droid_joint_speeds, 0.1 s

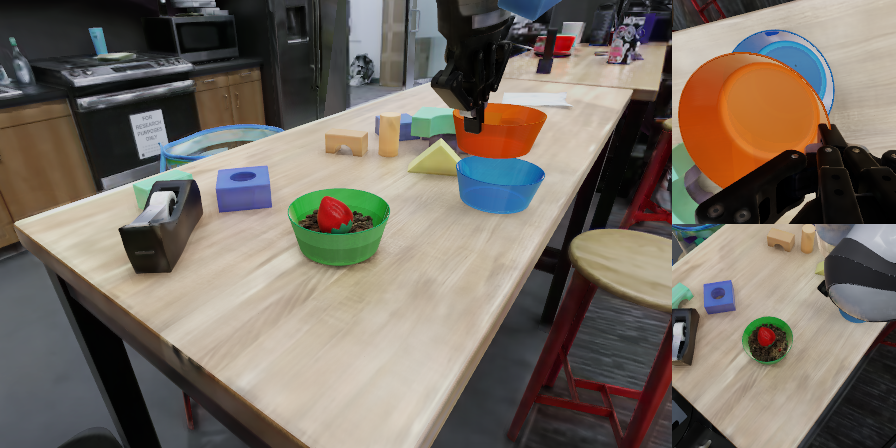R joints -3 -18 3 -145 -18 127 12, 422 -48 124, -1 -26 -96, 2 96 -26, 2. Camera 158 425 263, 65 -58 -48, -67 -74 -1

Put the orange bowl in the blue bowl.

[-0.01, -0.06, 0.00, -0.08, -0.04, 0.05, 0.00, 1.00]
